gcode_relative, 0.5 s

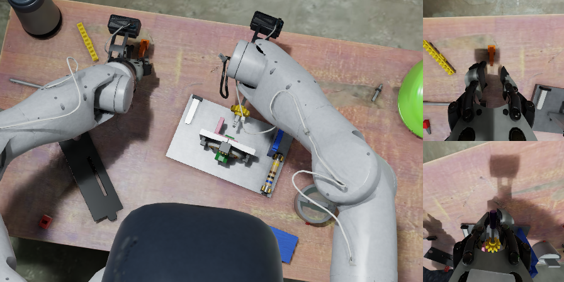R 550 -67 89, 26 -4 -96, -21 -98 -2, 14. L 548 220 63, 56 -6 -82, -5 -100 4, 28. Camera 181 -15 1303, 15 2 -99, 15 -99 0

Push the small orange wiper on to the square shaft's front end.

T1 G91 G1 X0.6 Y-0.1 Z-0.4 A-0.1 B0.0 C0.0 S0.0
T2 G91 G1 X7.9 Y3.1 Z-6.3 A2.1 B1.5 C-0.5 S27.6
